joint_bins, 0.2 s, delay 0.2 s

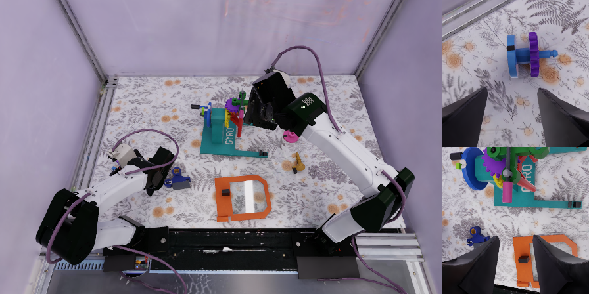R joints 39 86 93 -56 14 45, 309 -65 286, 67 23 -71, -4 -94 -35, 40. L joints -32 70 32 -47 -63 -80, 217 352 89, 46 77 -45, 85 -53 -4, 56. Camera -194 15 965, 51 2 -86, 1 -100 -1

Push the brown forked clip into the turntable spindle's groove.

128 128 128 128 128 128 124 128 128 128 127 128 128 169
